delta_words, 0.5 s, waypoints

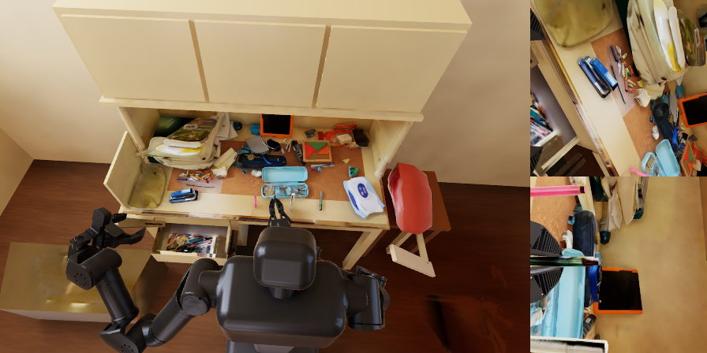R 48 1202 646, -19 0 98, 98 0 19, 10. L -476 1068 488, 44 59 67, 83 2 -56, 94. Camera 1278, 0 84 55, 100 -1 0

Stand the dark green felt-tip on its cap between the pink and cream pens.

R left 2 down 9 tipaway 0 close 10
